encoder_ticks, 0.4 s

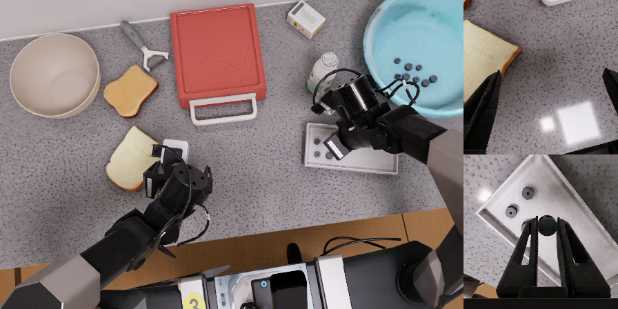R joints 21 105 -63 26 2 -11, 315 -199 85, 22 14 -97, 55 -84 0, 15. L joints -48 92 -47 5 24 -23, 280 126 144, 62 -16 -77, -25 -97 0, 94. Camera 109 54 987, 22 -3 -98, -15 -99 0
2289,3245,1337,2348,2069,1919,15,1503,3097,1512,2102,2316,1783,94

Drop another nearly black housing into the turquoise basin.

2259,3247,1285,2409,2082,1888,9,1503,3097,1512,2102,2316,1783,95
